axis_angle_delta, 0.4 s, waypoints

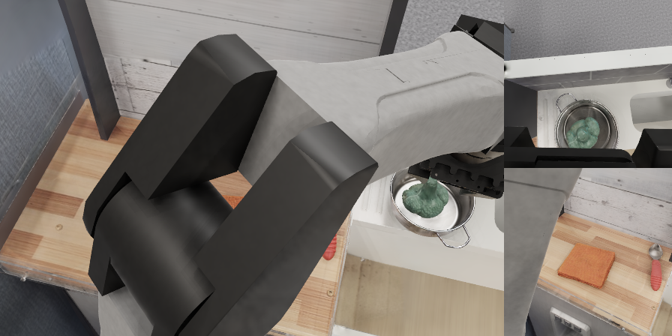R 366 -250 89, 52 -5 -85, -11 -99 0, 39. Camera -12 -128 603, 55 14 -82, 25 -97 0

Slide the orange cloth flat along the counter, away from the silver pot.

position: -9.3 5.7 0.3; rotation: -0.23 -0.65 0.72 3.5; gripper: 3.9
